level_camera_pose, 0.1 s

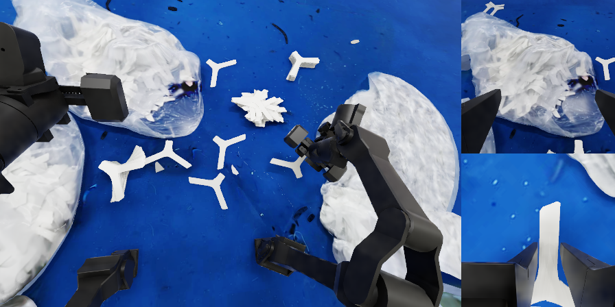R 330 548 128, 11 99 11, 75 -1 -67, 18. L -205 307 184, -4 62 78, 100 1 4, 86. Camera 605, 16 96 23, 99 -16 0
R583637282511599511575499433018 L449577296496562578600501504086

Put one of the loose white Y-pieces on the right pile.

R578626290510599512581499442000
